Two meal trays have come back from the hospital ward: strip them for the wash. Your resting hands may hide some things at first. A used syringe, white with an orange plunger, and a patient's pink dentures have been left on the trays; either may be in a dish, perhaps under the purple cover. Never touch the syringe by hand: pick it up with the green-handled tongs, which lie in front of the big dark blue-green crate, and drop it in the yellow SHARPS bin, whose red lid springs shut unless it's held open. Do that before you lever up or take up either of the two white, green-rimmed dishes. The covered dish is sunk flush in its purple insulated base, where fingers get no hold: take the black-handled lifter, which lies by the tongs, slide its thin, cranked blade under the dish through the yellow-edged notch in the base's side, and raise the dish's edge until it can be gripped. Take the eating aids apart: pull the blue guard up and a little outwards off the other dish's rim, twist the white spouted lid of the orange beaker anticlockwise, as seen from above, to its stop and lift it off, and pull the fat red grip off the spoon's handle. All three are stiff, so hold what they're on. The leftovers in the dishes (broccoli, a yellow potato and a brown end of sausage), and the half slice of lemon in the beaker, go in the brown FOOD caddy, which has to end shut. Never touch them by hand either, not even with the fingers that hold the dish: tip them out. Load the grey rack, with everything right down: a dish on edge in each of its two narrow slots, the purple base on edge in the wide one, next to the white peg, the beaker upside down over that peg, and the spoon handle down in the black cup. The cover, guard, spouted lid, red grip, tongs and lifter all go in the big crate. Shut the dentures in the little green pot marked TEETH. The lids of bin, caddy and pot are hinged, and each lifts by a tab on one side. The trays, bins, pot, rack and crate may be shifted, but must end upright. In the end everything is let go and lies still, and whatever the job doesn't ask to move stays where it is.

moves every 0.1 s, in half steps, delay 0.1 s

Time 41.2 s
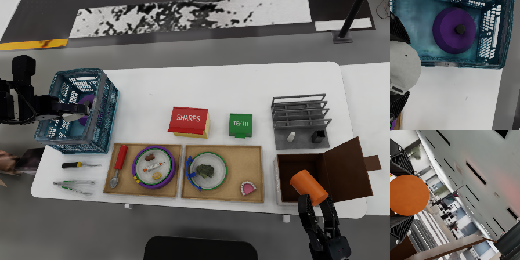C563 R551675278483487598577560522056e534621168 L376663343511594533599488502072e334595255

R496504503476508489490 L429504514489502522490
R494498501480506491490 L436500518491500520490
R494498501478508491490 L436504516491500522490
R497502505474510490490 L431510512489502524490
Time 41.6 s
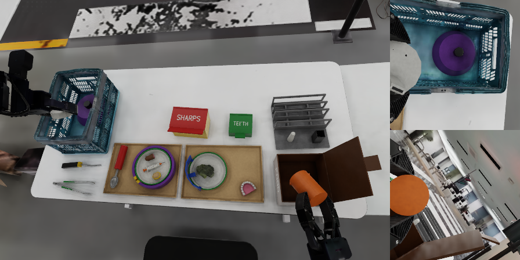C563 R551677279490505599583556506056e536614162 L363664346496596526600504500072e337593261

R494496503481506493490 L443508510490502518490
R495496505477506493490 L455526509494500513490
R497502507468510491490 L459546508494500513490
R493494507483504492490 L476536500493502507490
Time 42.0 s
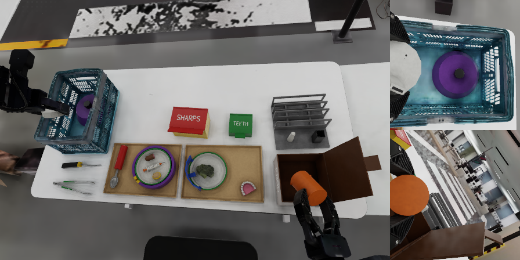C563 R552678280497522598585551491056e539607158 L353668348486597522599514499072e340591266

R491494507485504496490 L492542499
R499504506477508495490 L492558503500500502490e507504503
R493494509479506495490 L497566496e508508503
R496494511481506495490 L493566495
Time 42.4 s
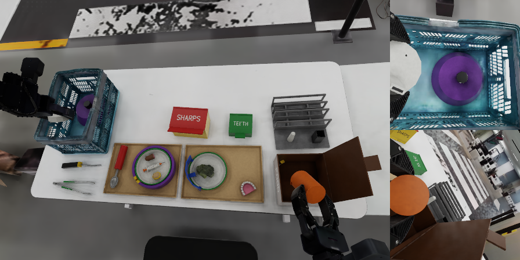C563 R551679281503536593586546479056e543601156 L351678348485597520599516498072e343593268

R496498511477508495490 L496570499
R496496513477508497490 L501574494
R494494515477508497490 L499574494
R498494516477508497490 L499570494
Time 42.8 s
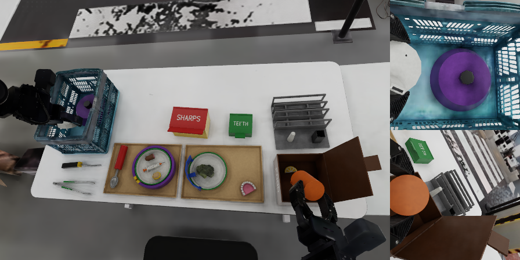C563 R552680282512554583585537464056e548598158 L350693349484597521599517498072e346597268

R497492519482506499490 L499564492
R496490515492502499490 L497538494
R496494513488504500490 L497530496
R499500510482508499490 L496530501
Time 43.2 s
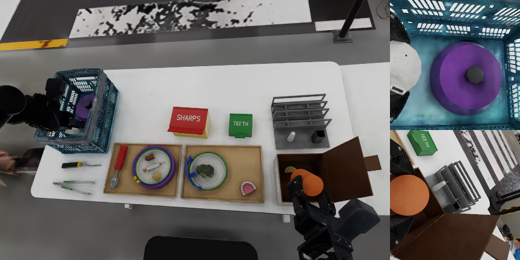C563 R552681284516564575583532455056e553598161 L350702348484597520599517498072e350600269

R497490521486506498490 L499534496
R498492516488504500490 L497528496
R498494514488504500490 L497522496
R500494514488506498490 L498518498
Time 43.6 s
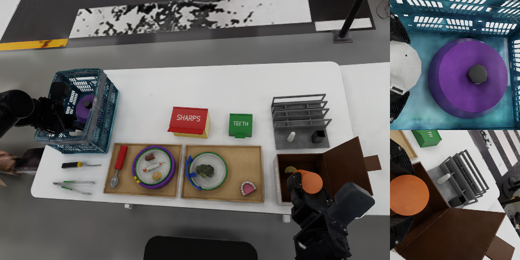C563 R552681286520572566581526447056e556599166 L350708348484597520599517498072e352602270

R498494514490504499490 L498518498
R496496515490504499490 L500518498
R500496512490504499490 L500516498
R498496512492502499490 L500514498
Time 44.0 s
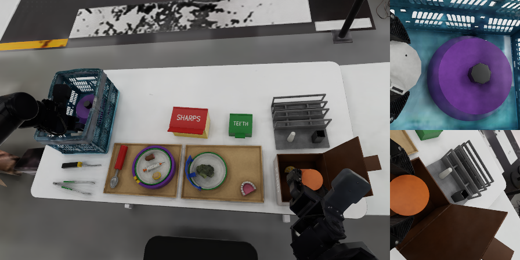C563 R552681288523577560579521442055e559601171 L350710348484597520599517498072e354603271

R499496506 L498508498498500502514
R499498504 L498504498498500502510
L498500498500500500508
hold
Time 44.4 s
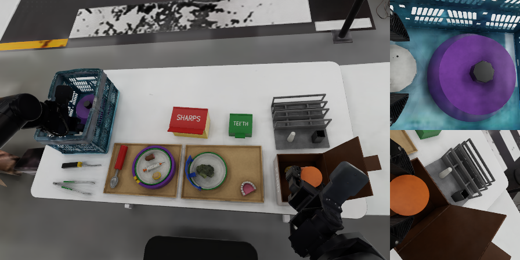C563 R552680289523578558579520441055e560602173 L350712348484597520599517498080e355603271

hold
hold
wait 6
L500470500
L500440500
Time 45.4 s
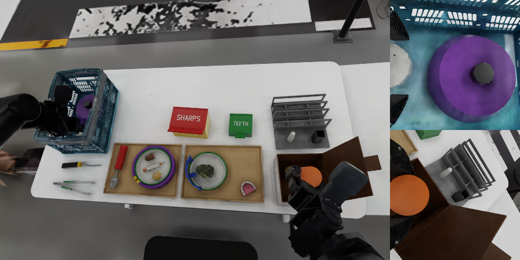C563 R552680289523578558579519442055e560602173 L350711347484597520599517498080e354603271

L499422506
L503446508
L503448508
L502438502
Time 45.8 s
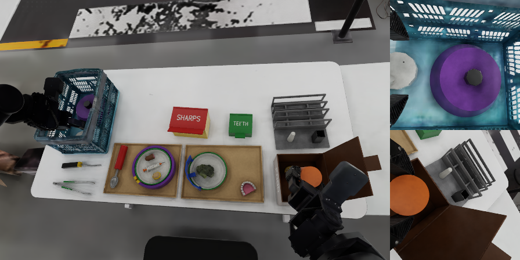C563 R552680289523578558579519442055e560602173 L350699347484597519599517498080e348599269

L499420506
L501446506
L501448506
L502436502
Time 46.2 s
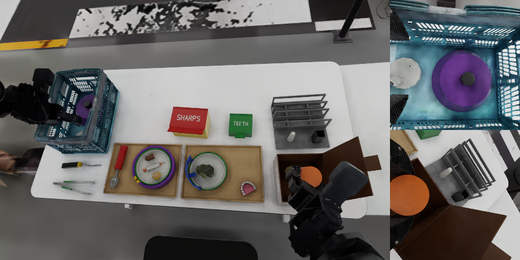C563 R552680289523578558579519442055e560602173 L350687347484597519599517498080e344595268

L499420506
L501446506
L495450495502504498462
L495440481501506494462
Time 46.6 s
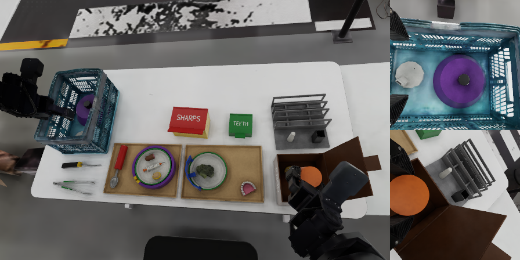C563 R552680289523578558579519442055e560602173 L350676347484597520599516498078e341592267

L490444487503504495468
L487466470505512491486
L486480445504520485500
L476486447503514490500
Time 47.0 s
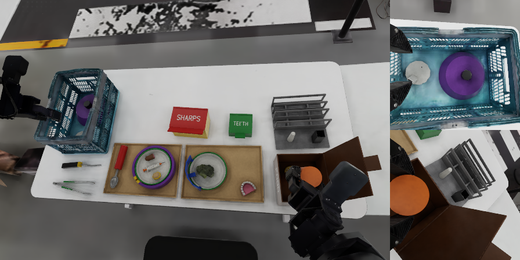C563 R552680289523578558579519442055e560602173 L349667341492597522599510491044e334587260

L486494445502518488500e453464438
L487498437504524483500e451456426
L477498443501518490500
L488504447496522488500
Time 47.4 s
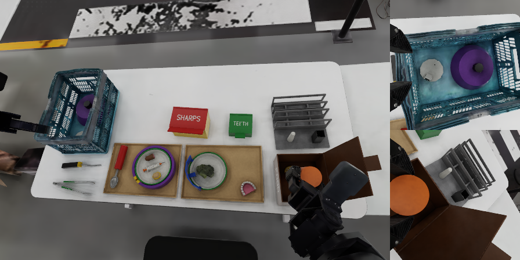C563 R552680289523578558579519442055e560602173 L345665330505597525598500479044e324581246

L488506449496528484500
L482506448492532487500
L487508453488534490500
L495506464486534490500
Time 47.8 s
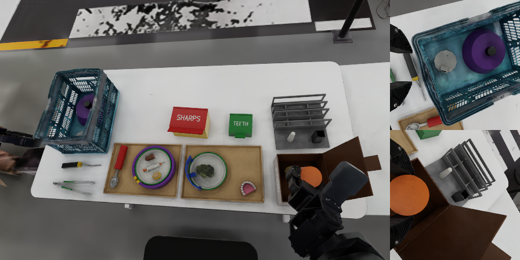C563 R552680289523578558579519442055e561602174 L342666320521596516589488457044e320576239

L492506471486532490500
R500498528496492499490 L495508477487532492500
R501498559491484495490 L493510477485534494500
R506492580493480493490 L495510481485534494500
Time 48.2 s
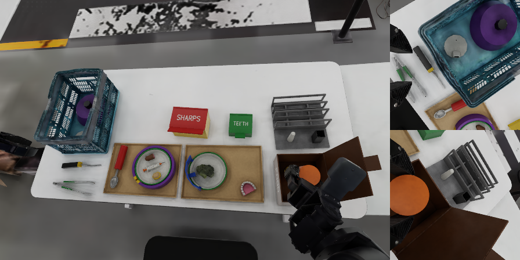C563 R551681292522580556581517444055e563602178 L340666315528596503577479440044e321577239

R505494578491480493490 L493512483485534494500
R505496578491480493490 L494516485489532494500
R506494580491480493490 L495520482491532493500
R505494578491480493490 L493524481495532495500
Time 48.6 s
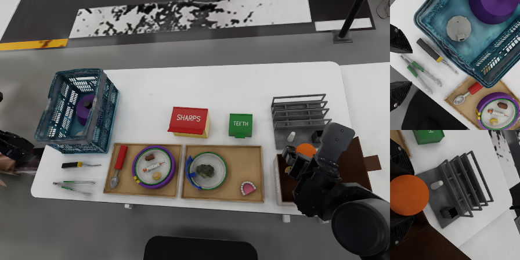C563 R552680308516584552590509457055e571602199 L340669311532594486556469423044e322579242

R506494580491480493490 L497528480497530494500
R503498574491482495490 L498532476501530494500
R503500572493482495490 L500536476503530493500
R499512565493484497490 L498542474507528493500
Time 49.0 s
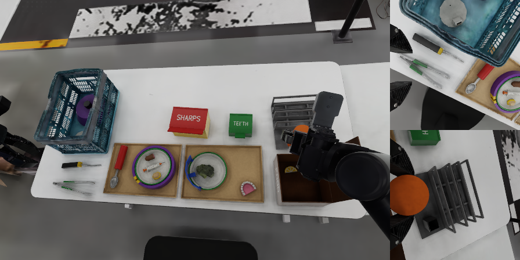C563 R553680320514586549595503468055e573602214 L340673308532593480538468413044e322580242

R500520557496488499490 L498546472511526492500
R497538537498492498490 L499550468515526490500
R497552521 L503554467517524489500
R495562505 L505560467521524489500
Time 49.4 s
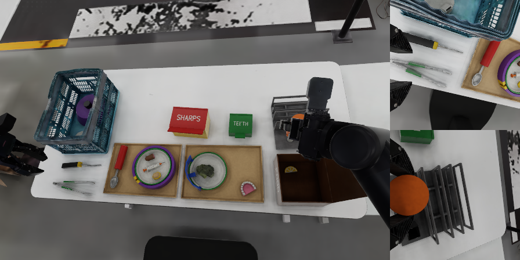C563 R553687330512587548597499476055e569607224 L342683303535592485515478404044e321581238

R496560503 L507564465523524489500
R498550500 L503560463521520489500
R496538499 L499552468517518491500
R498528498 L498542474513514494500
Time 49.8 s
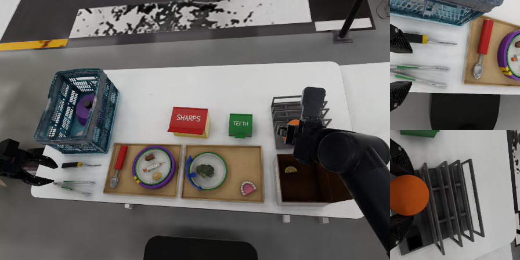C563 R553696330512587548597500476055e566611226 L345693299541591493500493400044e320583235

R496516501 L500526484506508497500
R496512501 L500522486504506497500
R496510503 L501522490507508495500
R496512501 L500526484506508497500
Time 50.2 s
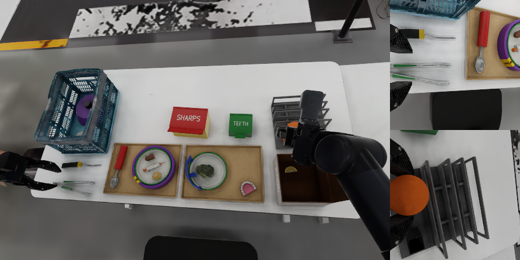C563 R553699330512587547597500476055e565612226 L345697297544590497493500400044e321585235

R496510501 L498522486504506499500
R498508500 L501518490506506497500
R498508500 L501518490506506497500
R496508501 L498520488504504497500
